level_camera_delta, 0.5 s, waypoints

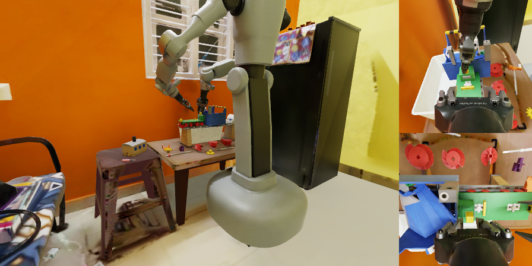R 9 205 1444, -16 96 21, -85 -3 -53, 28. L -60 169 1376, 59 64 49, 53 16 -84, 59. Camera 450, 0 25 97, 100 -1 0

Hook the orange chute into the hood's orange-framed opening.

R507455489500500500501 L500500500500500500501
